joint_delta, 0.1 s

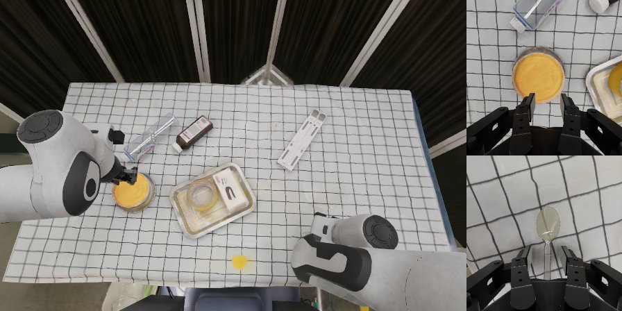R joints 6 5 -7 -173 19 178 -139, 288 -286 26, 0 0 -100, 96 -28 0, 38. L joints -5 -9 14 -151 2 143 -41, 418 310 170, 1 -1 -100, 4 -100 1, 34. Camera 235 3 863, 37 0 -93, 4 -100 1

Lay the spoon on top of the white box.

R489508514506513501491500 L502483503493519486495501
